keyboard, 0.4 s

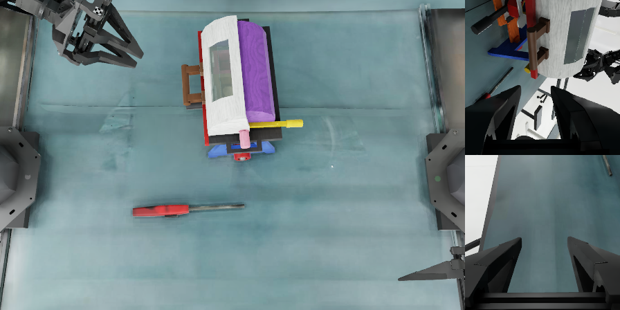R 271 645 -48, -89 46 0, 1 1 100, 44. L -162 588 325, 84 47 -28, 51 -86 6, 29. Camera 783, 0 97 26, 100 0 0

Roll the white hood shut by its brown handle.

L> d1 f1 s1 z2
